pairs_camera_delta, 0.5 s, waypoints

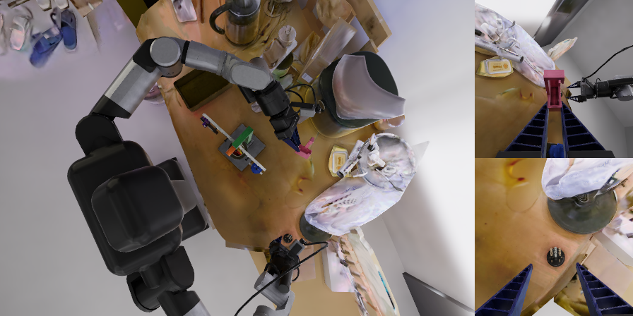R 203 342 1265, 32 -36 88, 77 63 -2, 68. L 201 -35 1030, 54 74 39, -38 64 -67, 19. Camera 1347, 1 -6 -100

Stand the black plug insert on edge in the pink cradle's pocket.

R: position x=+6 y=-5 z=+22 rotation rx=-1.4 ry=+0.0 rz=+0.0 grip=-15 | L: position x=+0 y=+0 z=+0 rotation rx=+0.0 ry=+0.2 rz=-0.1 grip=-19
